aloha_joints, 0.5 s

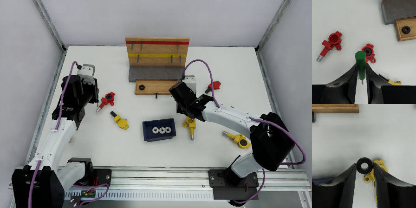R joints 44 87 56 -25 29 34, 299 -109 97, 69 -1 -73, 0 -100 2, 30. L joints -2 58 39 -9 6 3, 330 279 175, 88 -13 -47, -15 -99 -1, 15. Camera -174 16 938, 50 0 -87, 1 -100 0
[-0.034, 1.009, 0.684, -0.153, 0.102, 0.058, 0.16, 0.761, 1.517, 0.972, -0.434, 0.499, 0.596, 0.33]

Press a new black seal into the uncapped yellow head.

[-0.034, 1.009, 0.684, -0.153, 0.102, 0.058, 0.00, 0.749, 1.328, 0.784, -0.402, 0.491, 0.584, 0.00]
